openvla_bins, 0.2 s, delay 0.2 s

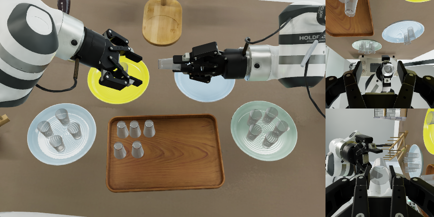R 36 -108 812, -100 1 -3, -2 49 87, 33. L -58 -90 796, 75 30 59, -3 -88 47, 67. Camera 850, 2 -49 -87

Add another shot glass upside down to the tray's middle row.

128 128 128 128 128 128 1 140 127 127 129 151 115 196
